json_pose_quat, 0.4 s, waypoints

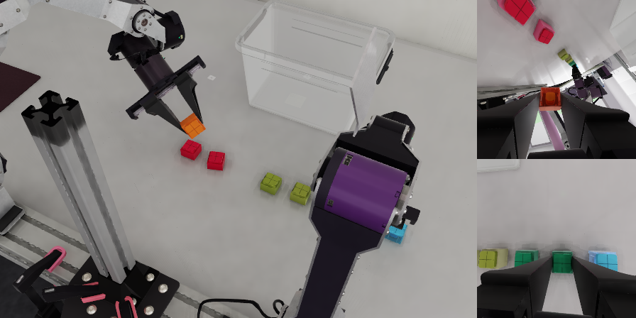R 312 -298 19, 26 0 -97, 0 -100 0, 31. L 275 33 139, -32 -82 -48, 72 -54 44, 30. Camera -206 -311 735, 57 30 -76, 46 -89 0
{"right": {"position": [0.312, -0.298, 0.019], "rotation": [0.000, -0.992, 0.000, -0.129], "gripper": 0.031}, "left": {"position": [0.275, 0.033, 0.139], "rotation": [0.386, 0.811, 0.288, -0.332], "gripper": 0.030}}

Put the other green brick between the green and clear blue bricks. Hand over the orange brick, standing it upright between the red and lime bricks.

{"right": {"position": [0.312, -0.298, 0.020], "rotation": [-0.001, -0.992, 0.000, -0.129], "gripper": 0.000}, "left": {"position": [0.277, 0.034, 0.139], "gripper": 0.000}}
